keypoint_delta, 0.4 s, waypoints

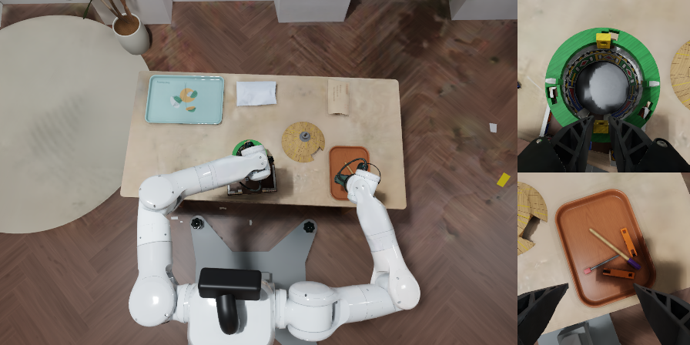R 338 1278 292, 11 95 29, 93 0 -36, 74. L -38 1276 364, -7 97 25, 96 -1 29, 16. Camera 1398, -1 97 26, 100 1 0

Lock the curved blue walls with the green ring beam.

R500500500495500502504500499 L499505500485500494515500503
